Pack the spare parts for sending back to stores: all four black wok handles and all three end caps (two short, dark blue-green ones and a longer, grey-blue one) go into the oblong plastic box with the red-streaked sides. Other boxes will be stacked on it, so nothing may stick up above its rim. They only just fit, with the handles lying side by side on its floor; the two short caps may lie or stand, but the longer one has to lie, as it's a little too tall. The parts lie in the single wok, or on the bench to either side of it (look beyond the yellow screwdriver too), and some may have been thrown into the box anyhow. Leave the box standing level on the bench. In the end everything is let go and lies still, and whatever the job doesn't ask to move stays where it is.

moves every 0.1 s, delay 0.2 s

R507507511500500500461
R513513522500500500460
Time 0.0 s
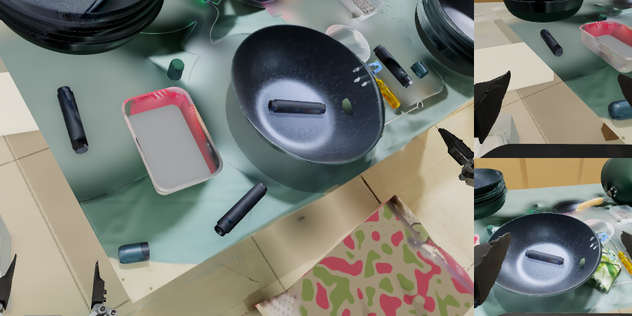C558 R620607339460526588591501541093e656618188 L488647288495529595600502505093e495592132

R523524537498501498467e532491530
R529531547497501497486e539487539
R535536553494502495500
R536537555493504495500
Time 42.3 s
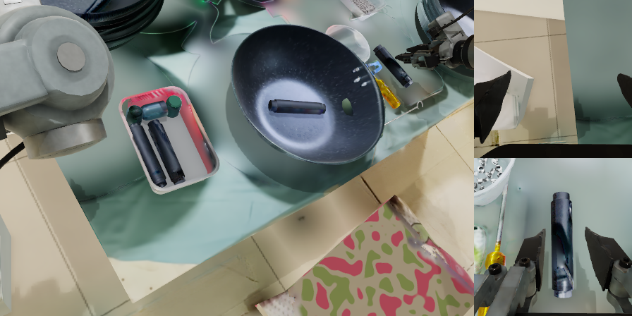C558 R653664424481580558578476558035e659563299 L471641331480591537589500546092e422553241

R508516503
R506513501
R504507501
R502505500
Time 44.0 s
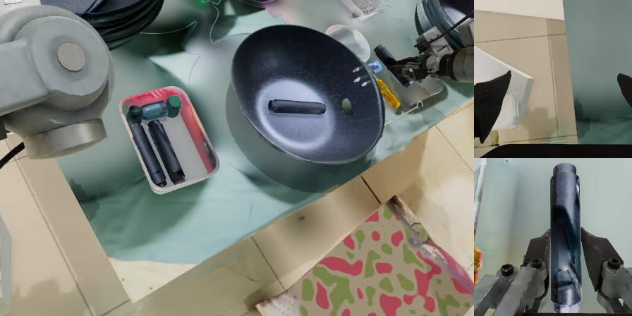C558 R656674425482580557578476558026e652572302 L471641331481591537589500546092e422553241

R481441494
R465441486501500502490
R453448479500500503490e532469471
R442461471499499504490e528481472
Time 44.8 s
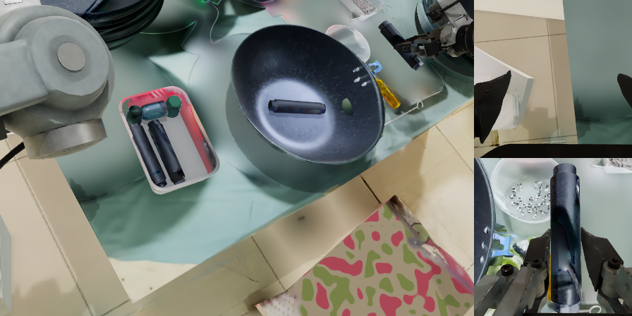C558 R637645412483581556581479555026e672550288 L471641331481591537589500546092e422553241

R436486466499500504490
R435490466499501504490
R437493466499502504490
R435498464499501504490
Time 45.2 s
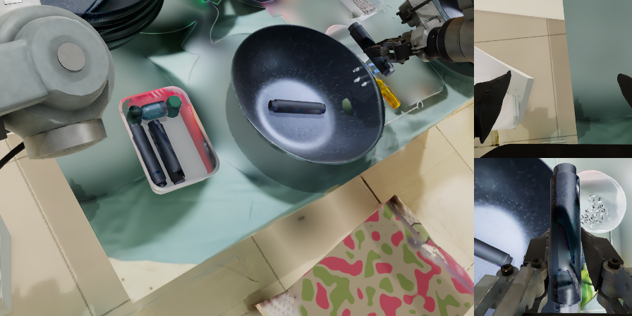C558 R611639396481582554583484553026e674549285 L471641331481591537589500546092e422553241

R435499464499501504490e487495514
R436502464499501504490e483495518
R439503465499501503490
R439507464498501503490
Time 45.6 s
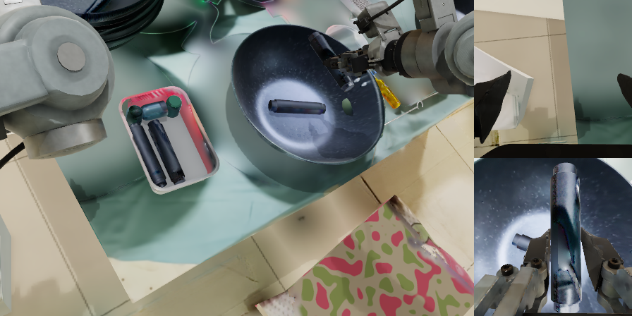C558 R587639382479582554586490549026e671549289 L471641331481591537589500546092e422553241

R438508465498501503490
R439510465499501503490
R440512466499501503490
R440516465499500503490
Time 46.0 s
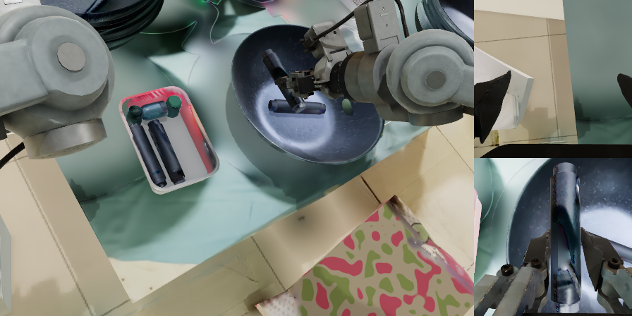C558 R567642369479583552588493547026e662550297 L471641331481591537589500546092e422553241

R441518466499500503490e460531523
R446524467e459538520
R448528470499501502490
R464527481
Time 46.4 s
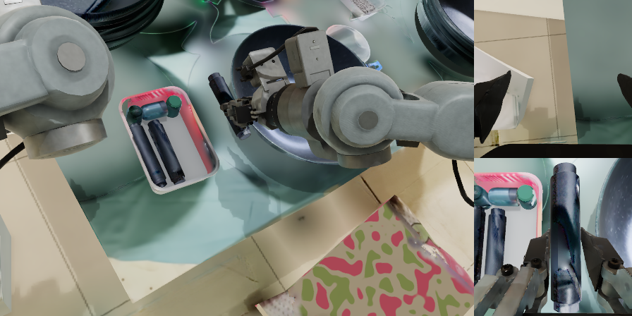C558 R544649356477582552589496546026e647557307 L471641331481591537589500546092e422553241

R478525490
R493515499
R498506501e498509499
R500498504e502505499
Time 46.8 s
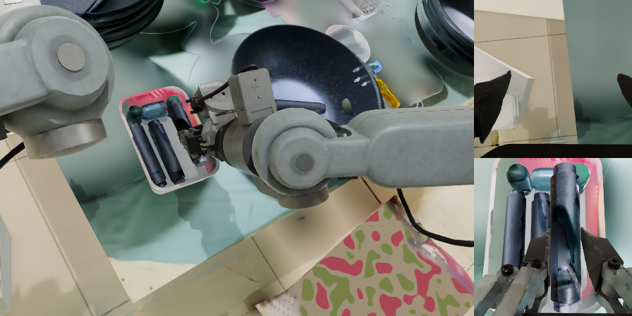C558 R528660346476583551589498546026e633568312 L471641331481591537589500546092e422553241

R500498503
R501498504
R500498503
R500498503
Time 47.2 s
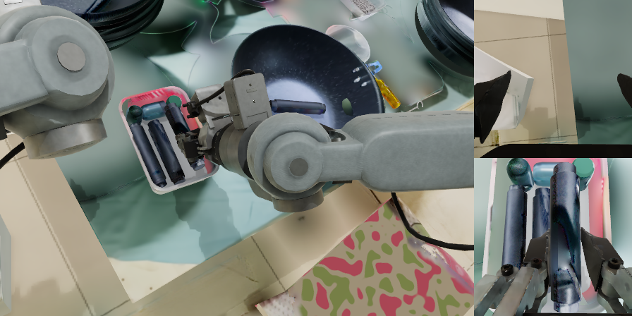C558 R528662345476583551589498545026e632570311 L471641331481591537589500546092e422553241

R500498502
R500499502
hold
hold
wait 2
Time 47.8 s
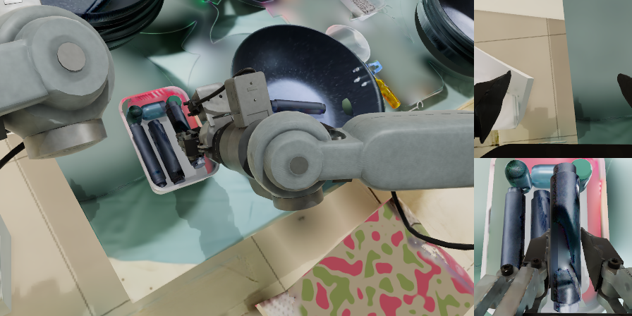C558 R528661346476583551589498545026e633570311 L471641331481591537589500546092e422553241

R503509502
R506518503
R507527500
R504529498
R500523497
R499518495e497515498
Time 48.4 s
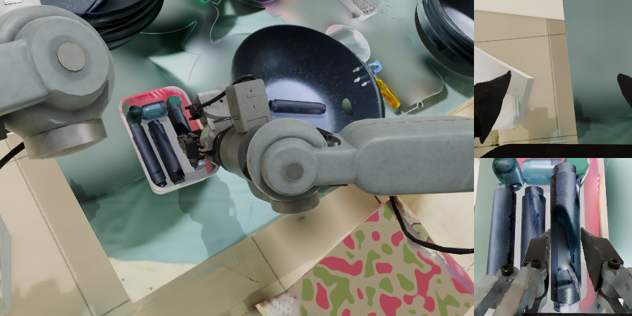C558 R530667348476582552589498545026e633573311 L471641331481591537589500546092e422553241

R495511495e496513498
R493508493
R494503496
R497503497
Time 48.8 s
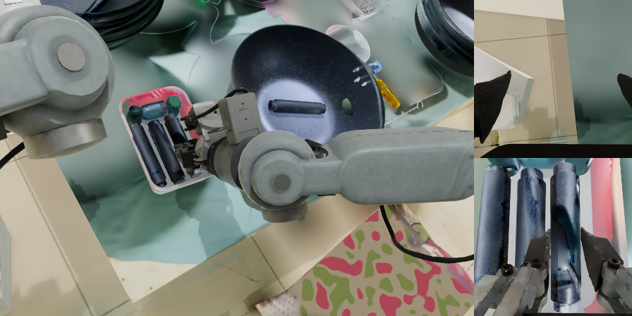C558 R529673347476582551589498545026e632577310 L471641331481591537589500546092e422553241

R499502498
R499502498
R500502498
R499502498
R499501498
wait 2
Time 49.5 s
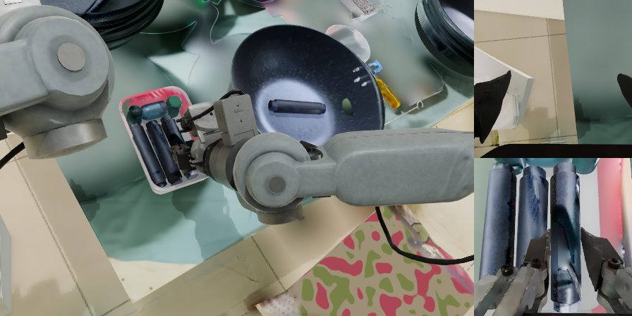C558 R528673346476582551589498545026e631578310 L471641331481591537589500546092e422553241

hold
R500500499500500500514
hold
hold
R500500500500500500495
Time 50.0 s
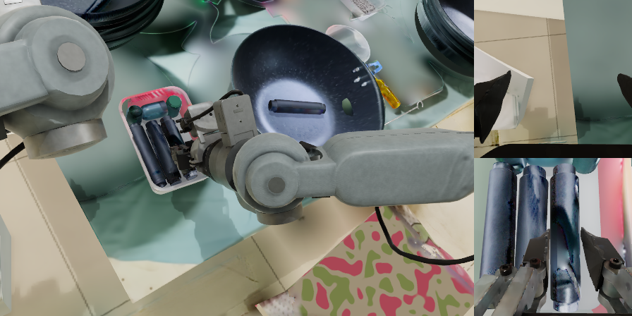C558 R528673346476582551589498545031e631578310 L471641331481591537589500546092e422553241

R500500500500500500491
R500500499500500500493
hold
hold
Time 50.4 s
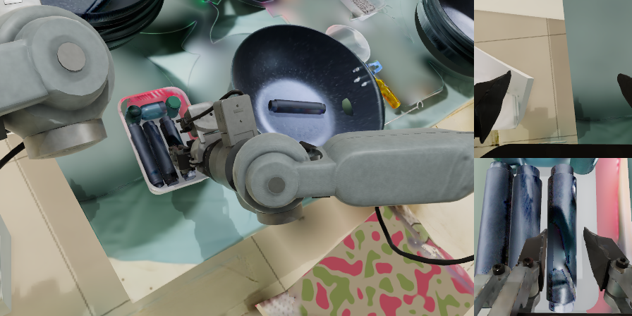C558 R528673346476582551589498545032e631578310 L471641331481591537589500546092e422553241

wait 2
R500494500
R500488500
R500472502
R501461503
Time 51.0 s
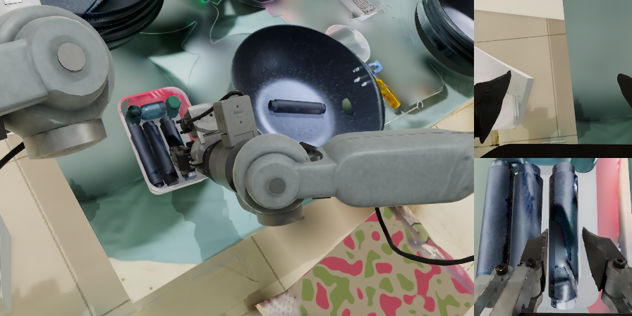C558 R528673346476583551590498545030e631578310 L471641331481591537589500546092e422553241

R514453512500492500523
R528452518499486499523e549470486
R546461530500479497517e562467475
R548473530499472498506
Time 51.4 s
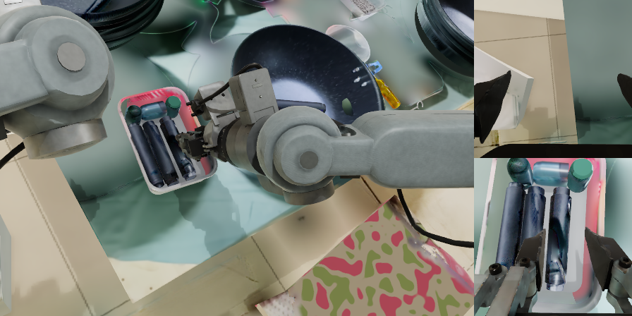C558 R531658347473584548585498552041e638569309 L471641331481591537589500546092e422553241

R557487532498471496500
R558494533498471495500
R557499531497468494500e510459491
R563501533497465493500e497457499
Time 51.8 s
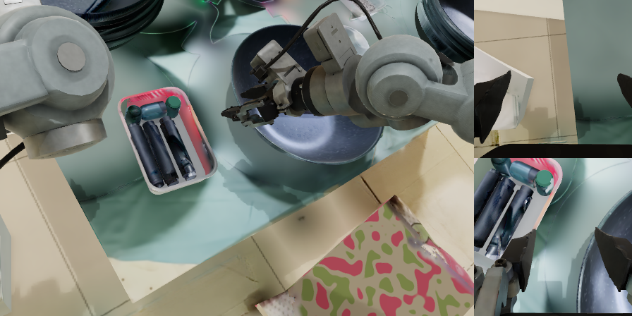C558 R547649358459585533558496582052e658558300 L471641331481591537589500546092e422553241

R573506538498462492500e487467506
R581510540498460491500e477483514
R584518541498466491500e474501517
R580522542498475492500e471516520
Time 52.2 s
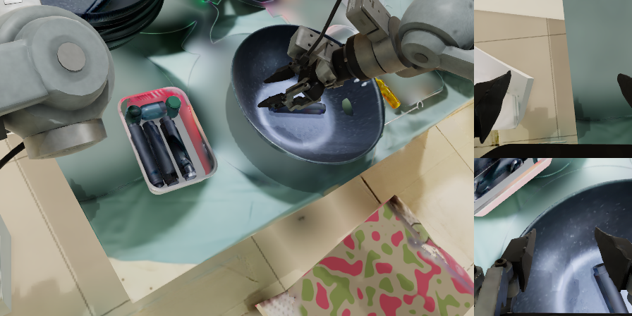C558 R562649367452587512518497598052e657549300 L471641331481591537589500546092e422553241

R554525533499490495500
R529525520500498498500
R513515508
R507506503
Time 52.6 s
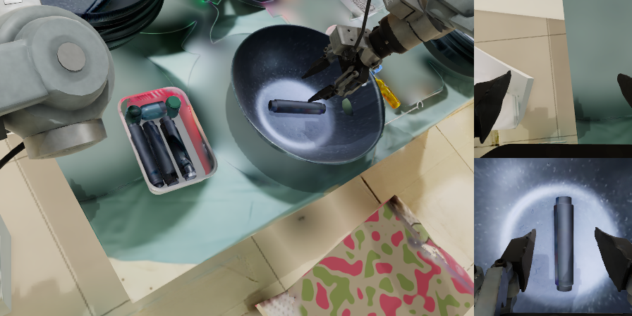C558 R584656379457590496487498599052e649552306 L471641331481591537589500546092e422553241

R502499501
hold
hold
hold
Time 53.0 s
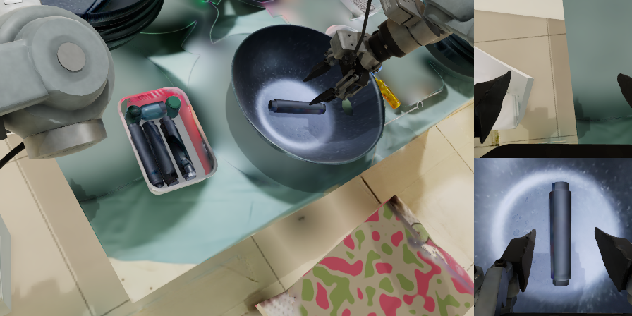C558 R587660381458591496486498599052e647555307 L471641331481591537589500546092e422553241

R502513500
R503527498
R502534497
R501530498
R500519501
R501513500
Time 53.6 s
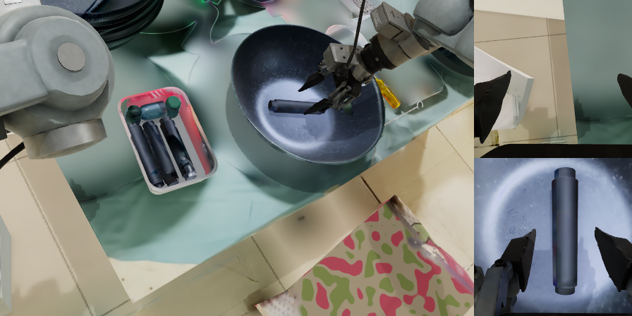C558 R587669380458591495486499599052e646559307 L471641331481591537589500546092e422553241

R501506501500500499462
R500504500500500499462
R499502500500500500471
R501501500500500500489
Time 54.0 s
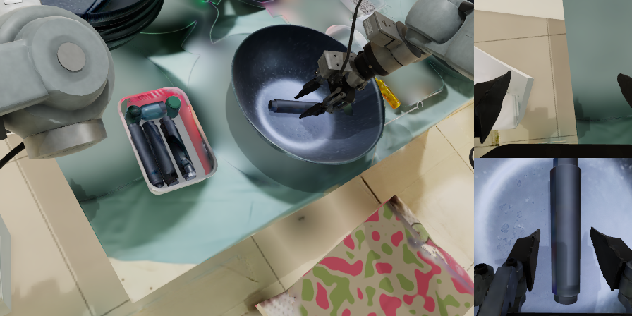C558 R588673380458591496486499599045e644562308 L471641331481591537589500546092e422553241

R501501499500500500489
R500501499500500500489
R500488499
R500475499
R490456496501507500490
R479445492501513500490
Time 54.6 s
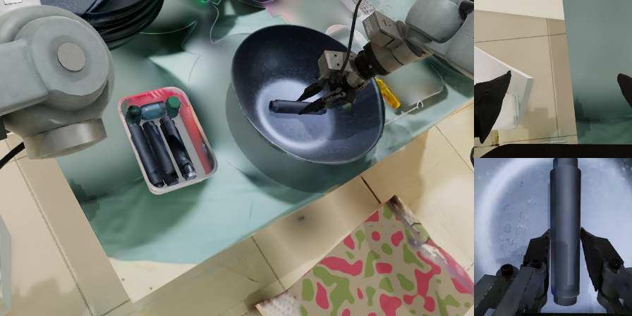C558 R588671380459591495486499599026e645560307 L471641331481591537589500546092e422553241

R460448479501519501490
R448456473502526501490e531486478
R443470464502529500490e525502483
R441478463502530501490
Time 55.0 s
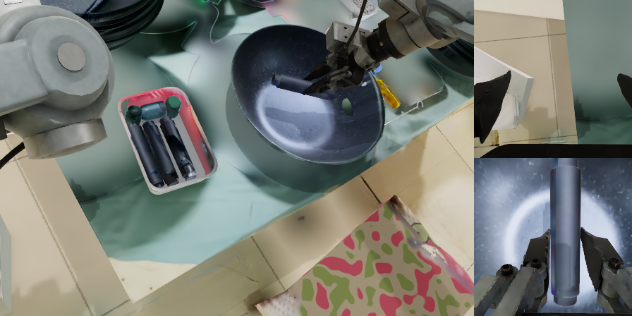C558 R580653378461592508513497599026e654548302 L471641331481591537589500546092e422553241

R442489461501530500490
R449495465501534497490e465470517
R445504460501538496490e450484526
R439512453500541495490e433497533
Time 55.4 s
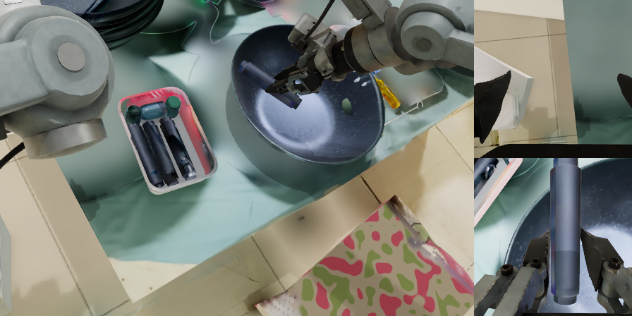C558 R560645367465590526552496585026e654543301 L471641331481591537589500546092e422553241

R440525449499538495490e422512536
R441536447498534495490e417529534
R459542456498520496490e438535523
R475536475498505499490
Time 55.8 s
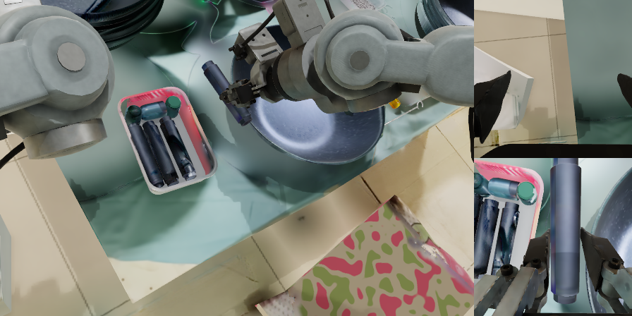C558 R543647360478589540581493559026e639541309 L471641331481591537589500546092e422553241

R496516500
R499505501
R500499502
R500499502
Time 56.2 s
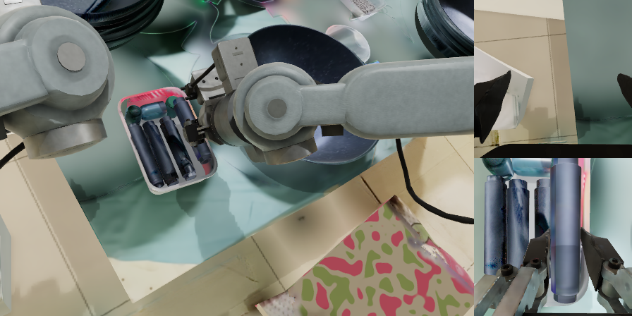C558 R532661347489591540590492544026e622552315 L471641331481591537589500546092e422553241

R500499502
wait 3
R501507500
R502515499500501500490
R503520497
R501518497
R500513499e501515500
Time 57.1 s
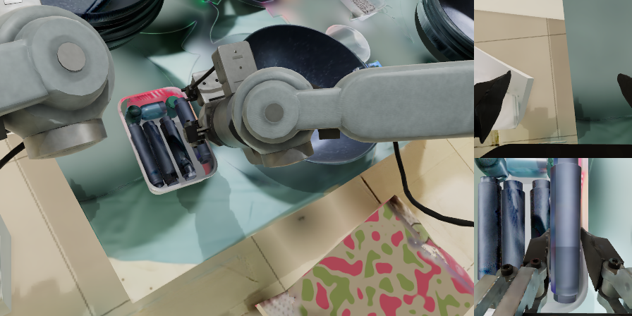C558 R532663348489591541590492543026e622553315 L471641331481591537589500546092e422553241

R500510499e502515500
R500507498
R500504500
hold
